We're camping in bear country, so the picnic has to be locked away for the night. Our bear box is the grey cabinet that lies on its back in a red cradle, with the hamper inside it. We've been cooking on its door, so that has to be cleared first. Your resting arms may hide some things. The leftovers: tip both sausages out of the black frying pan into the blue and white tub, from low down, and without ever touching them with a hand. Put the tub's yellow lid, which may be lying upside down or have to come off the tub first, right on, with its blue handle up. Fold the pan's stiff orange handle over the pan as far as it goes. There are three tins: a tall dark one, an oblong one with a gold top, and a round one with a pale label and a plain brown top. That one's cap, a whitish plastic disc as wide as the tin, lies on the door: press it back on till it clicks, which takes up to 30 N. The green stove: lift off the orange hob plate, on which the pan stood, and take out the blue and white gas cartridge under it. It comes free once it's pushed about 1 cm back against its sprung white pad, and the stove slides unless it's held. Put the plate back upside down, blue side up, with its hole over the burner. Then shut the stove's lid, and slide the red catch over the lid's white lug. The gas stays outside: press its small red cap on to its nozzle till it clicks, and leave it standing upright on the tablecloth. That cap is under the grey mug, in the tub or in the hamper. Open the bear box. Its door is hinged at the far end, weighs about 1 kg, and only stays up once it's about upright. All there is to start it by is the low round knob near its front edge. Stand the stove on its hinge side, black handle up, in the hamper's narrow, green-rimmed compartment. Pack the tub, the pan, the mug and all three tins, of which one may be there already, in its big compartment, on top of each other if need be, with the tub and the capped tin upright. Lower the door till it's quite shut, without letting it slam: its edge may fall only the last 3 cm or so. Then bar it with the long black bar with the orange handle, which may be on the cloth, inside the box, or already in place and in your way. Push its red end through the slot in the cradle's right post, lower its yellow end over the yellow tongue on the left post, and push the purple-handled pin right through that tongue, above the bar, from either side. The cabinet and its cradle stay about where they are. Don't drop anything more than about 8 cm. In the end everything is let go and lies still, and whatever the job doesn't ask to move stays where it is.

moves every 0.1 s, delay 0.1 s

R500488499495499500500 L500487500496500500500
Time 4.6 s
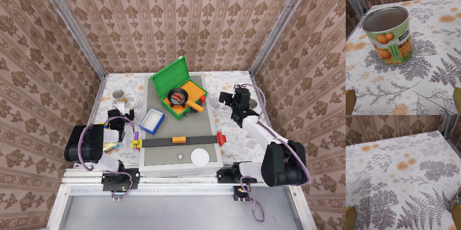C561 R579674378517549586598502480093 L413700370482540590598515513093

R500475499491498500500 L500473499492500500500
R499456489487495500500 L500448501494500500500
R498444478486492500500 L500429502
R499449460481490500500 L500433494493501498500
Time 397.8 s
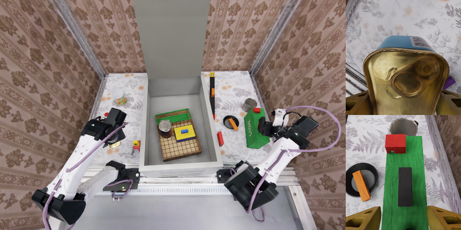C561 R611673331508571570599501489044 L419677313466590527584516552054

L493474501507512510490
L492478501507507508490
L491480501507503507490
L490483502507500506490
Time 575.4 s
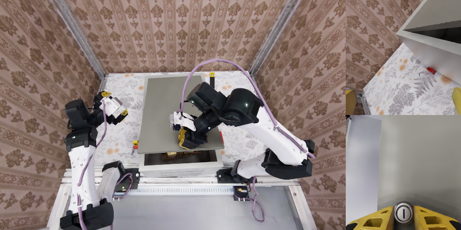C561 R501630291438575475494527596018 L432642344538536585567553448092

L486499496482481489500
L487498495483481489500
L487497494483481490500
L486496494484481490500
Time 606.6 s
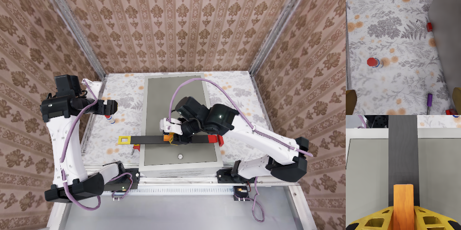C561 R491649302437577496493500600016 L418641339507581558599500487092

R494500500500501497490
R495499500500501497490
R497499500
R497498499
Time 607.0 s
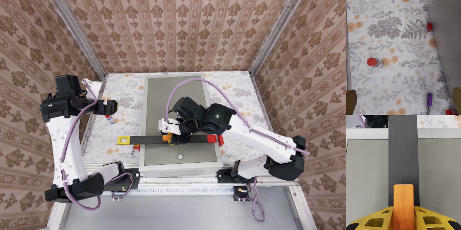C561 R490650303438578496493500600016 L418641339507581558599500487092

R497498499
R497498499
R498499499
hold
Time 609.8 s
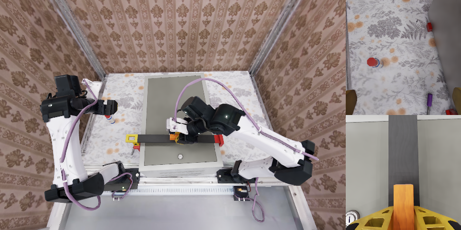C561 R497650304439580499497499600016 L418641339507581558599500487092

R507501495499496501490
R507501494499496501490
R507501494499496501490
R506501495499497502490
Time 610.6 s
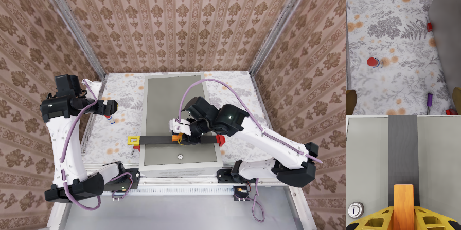C561 R499651303439579496494500600016 L418641339507581558599500487092

hold
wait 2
R500501501
R501501502
R501502502
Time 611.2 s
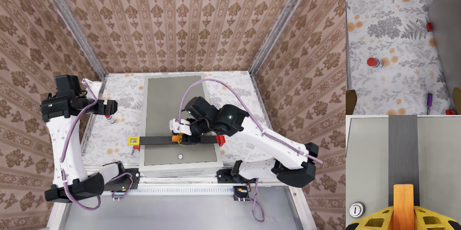C561 R500651302438579496493500600016 L418641339507581558599500487092

R501503503
R501503503501500499490
R500503503
R500505503
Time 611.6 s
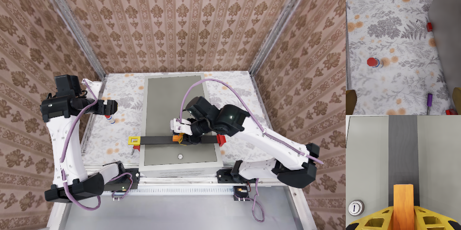C561 R500651303438579496494500600016 L418641339507581558599500487092

R500506503501500497490
R500509503501500496490
R500511503501501494490
R500514503501501493490
R500517503501501491490
R500519504501501490490
R499520503501500490490
R499520503501500490490
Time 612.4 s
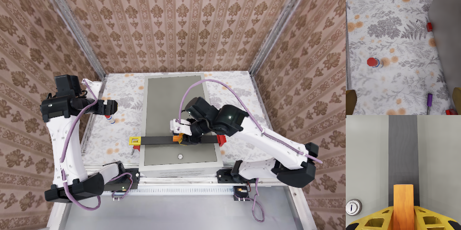C561 R500652303440580497494500600016 L418641339507581558599500487092

R500518503501500491490
R500516504501501492490
R500515504500501493490
R500514504500501493490
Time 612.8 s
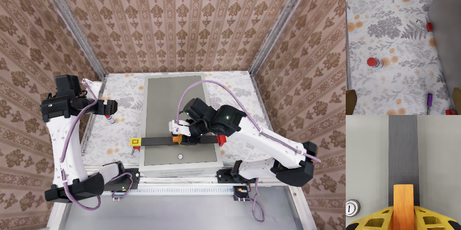C561 R500653303442581497494499600016 L418641339507581558599500487092

R500514503500501493490
R500514503500501493490
R500512503500501494490
R501507503501501496490
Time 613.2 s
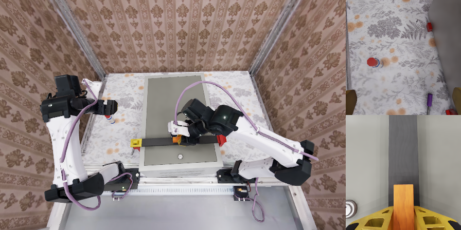C561 R500656303445584497494500600016 L418641339507581558599500487092

R501502502
R501502502
R501502501
R501501501
R501502501
R501501501
R501501501
R501502501
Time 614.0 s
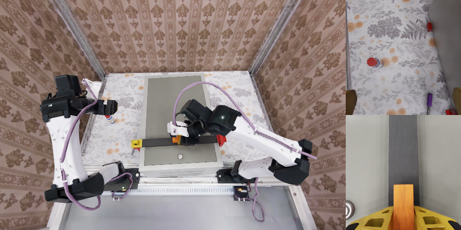C561 R500656303446584497494500600016 L418641339507581558599500487092

R501502501
R501501501
R500500501
R499499500500500500490
R499499500500500500521
R499499500500500501521
R499499500499500501517
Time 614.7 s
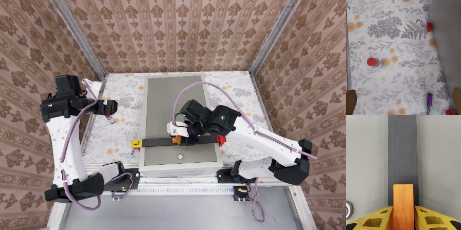C561 R500657304448585499495498600027 L418641339507581558599500487092

R498495496498499503500
R498493495498499504500
R498493495497499504500
R498486495498499503500 L504513495498500500495
R498478495498499503500 L507525491496500501495
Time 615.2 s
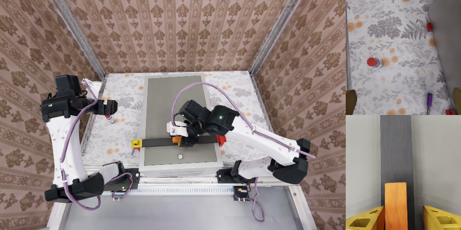C561 R500658305449586500495497600036 L418641339508581558599500487091

R496469493501500505500 L511536487494501502487
R493465492503500508500 L511535488496501503490
R494468490504500509500 L509532490498501503495
R493472490507500510500 L508532491499500503490
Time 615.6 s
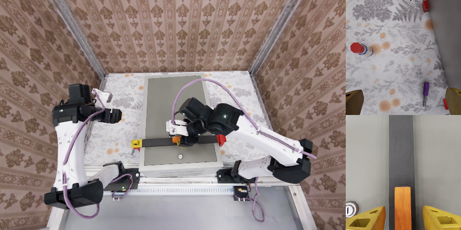C561 R499651303446584501494495600036 L422654333509587548599499483079

R491473489510500513500 L508532492499501503490
R488472489512500516500 L509532493499501503495
R487474493513501519500 L509532493499500503490
R486478497514502519500 L509533493499500503490
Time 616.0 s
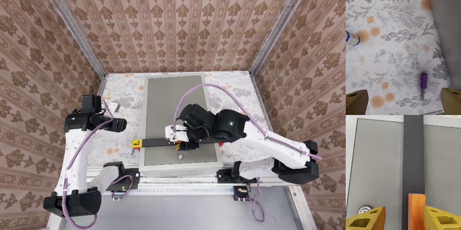C561 R497647297441580505490487599036 L426667327510590542598499480067

R484480499514502519500 L509533492499500503495
R484479502514502520500 L508534492498500502490
R485478504514502521500 L508534493498500502490
R486477505514502521500 L509535493498500502495
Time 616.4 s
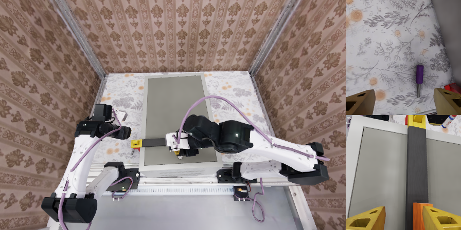C561 R495648295433573512490475596036 L430680322510593535597498476053

R487477505514501522500 L510534493499500502490
R488477506514500522500 L509532493499500502490
R490477506513500520500 L507527495500500502495
R490475506512500519500 L506522498500499502500
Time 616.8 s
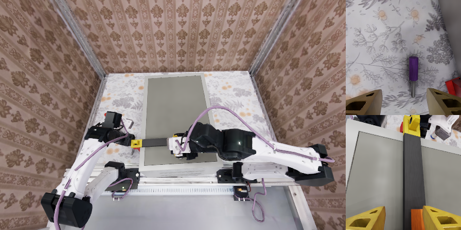C561 R494649295426564519493465593036 L434692316510596528596498472042

R490474505510500517500 L503512502
R492476504510500516500 L502510502502499502494
R493477503509500515500 L502510502501499502494
R494478503509500515500 L502512499
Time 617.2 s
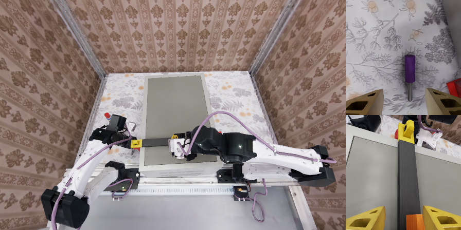C561 R493648295421557523496458591036 L436697315510596526596498472038

R494478504508500514500 L502511499500500502500
R495478503508500514500 L501510500
R495478503508500513500 L501509500499500502500
R496478502507499513500 L501510500
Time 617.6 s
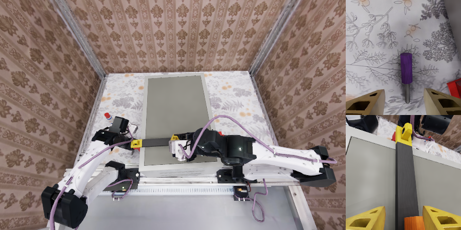C561 R493649296419552525497453588036 L437700314510596525595498470037

R496477502506500512500 L501508501
R496478502507500513500 L500506501
R496480503509500514500 L499503502
R496481503508499513500 L499503502
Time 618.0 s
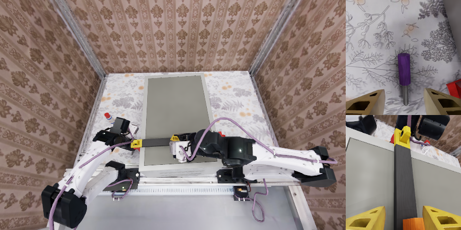C561 R493649296417549526498450587036 L437701314510596524595498470037

R496478503506500512500 L498503501
R496474502505500512500 L498503501
R497476502504500511500 L498503501
R497477502504500510500 L499502501
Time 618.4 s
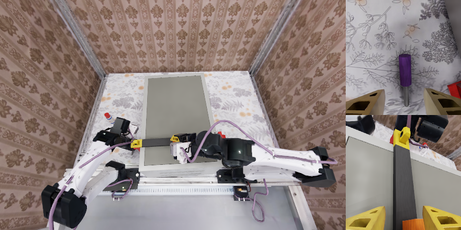C561 R492649296415546527499447585036 L437701314509596525595499470037

R498479502503500509500
R498482502503500508500
R498486501502500506500
R498492501501501504500
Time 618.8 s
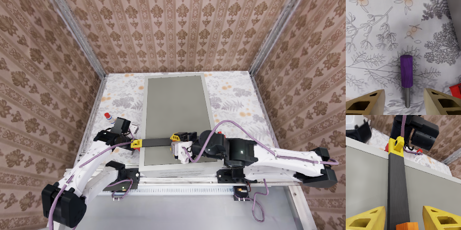C561 R492645296413540528501445584036 L437702314508596525596500471037

R499497501
hold
hold
hold
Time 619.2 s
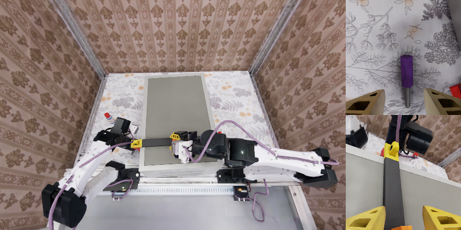C561 R492644297412537529504444583036 L437702314508596525596500471037

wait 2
L502506500503500499500
L503512501507499497500
L504517502508499497500
L504513507509498497500
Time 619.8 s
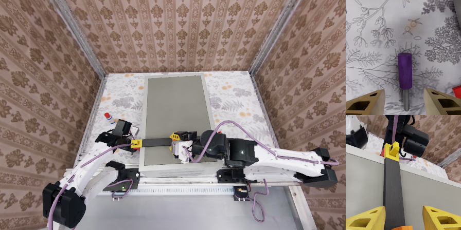C561 R492644296412537529504444583036 L437706312508597525596499471037

L505507512509499497500
L504505514508499498500
L504504513506499498500
L503504511505499499500
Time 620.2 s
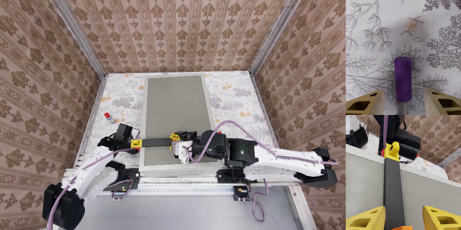C561 R492644296412537529504444583036 L438711313510595529596499471037

L503504510504499499500
L502505509502500500500
L502506508
L502504507
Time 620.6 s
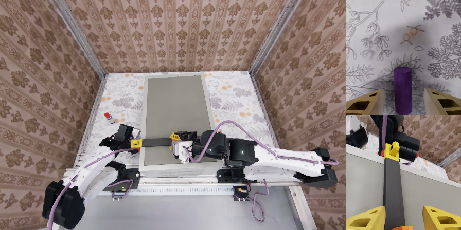C561 R492644296412537529504444583036 L438713315510594531596499471037

L501501506
L501499505
L501498505
L500498504
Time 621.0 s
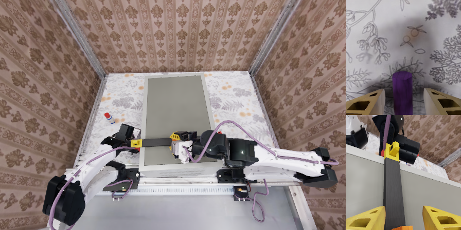C561 R492644296412537529504445583036 L439714316510595530596499471037

L500498503
L500499502
L500499502
hold
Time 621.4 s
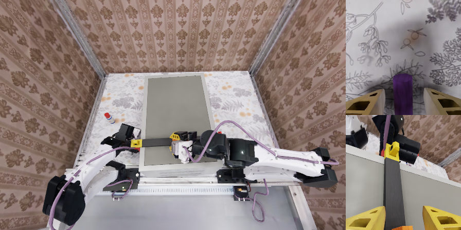C561 R492644296412537529504445583036 L439714316510594531596499471036

hold
hold
hold
L500500500500500500463
L500500500500500500463
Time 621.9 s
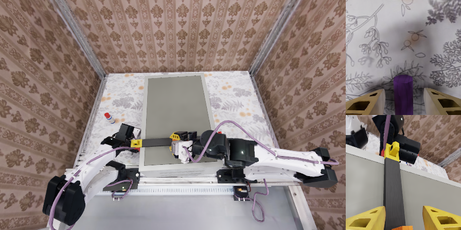C561 R492644296412537529504445583036 L439714316510594532596499471026

L500500500500500500485
L500500500500500500485
L500500500500500500485
L500491499497501500490
L500482498495503500490
L498463504495503497490
L496447509495503495490
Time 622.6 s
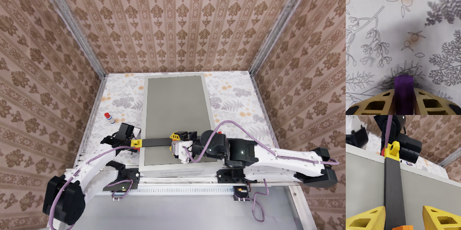C561 R492644296412538529504445583036 L439711317510594531596500471015

L494438512493503492490
L495438510491504489490
L498439507489502486490
L502439505488501484490
